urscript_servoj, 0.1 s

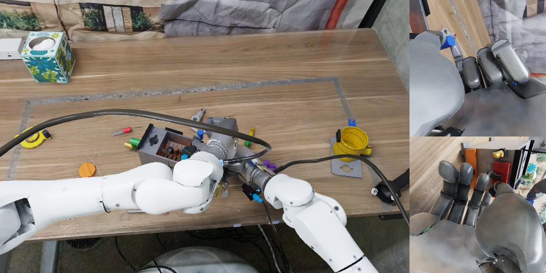R joints -71 -30 -13 -121 25 -35 2, 479 -45 90, 51 86 8, 64 -32 -70, 12, tips -75 152 231, -75 175 228, -92 134 186, -105 129 162, -107 127 139. L joints 6 31 87 -118 99 -8 -63, 506 -32 145, 75 56 -35, 60 -80 0, 11, tips -67 150 216, -67 174 217, -36 153 135, -15 154 131, 1 157 123. Camera 23 -17 876, 55 -3 -84, -5 -100 0
servoj([-1.2330, -0.5163, -0.2246, -2.1158, 0.4324, -0.6184, 0.0430]) # right
rq_move(222) # right
set_thumb([-0.075, 0.152, 0.231]) # right
set_index([-0.075, 0.175, 0.228]) # right
set_middle([-0.092, 0.134, 0.186]) # right
set_ring([-0.105, 0.129, 0.162]) # right
set_little([-0.107, 0.127, 0.139]) # right
servoj([0.1044, 0.5333, 1.5117, -2.0638, 1.7286, -0.1408, -1.1019]) # left
rq_move(225) # left
set_thumb([-0.067, 0.150, 0.216]) # left
set_index([-0.067, 0.174, 0.217]) # left
set_middle([-0.036, 0.153, 0.135]) # left
set_ring([-0.015, 0.154, 0.131]) # left
set_little([0.001, 0.157, 0.123]) # left

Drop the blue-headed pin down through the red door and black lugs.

servoj([-1.2333, -0.5163, -0.2241, -2.1159, 0.4326, -0.6185, 0.0442]) # right
rq_move(202) # right
set_index([-0.075, 0.174, 0.228]) # right
servoj([0.1096, 0.5311, 1.5140, -2.0574, 1.7317, -0.1428, -1.0998]) # left
rq_move(255) # left
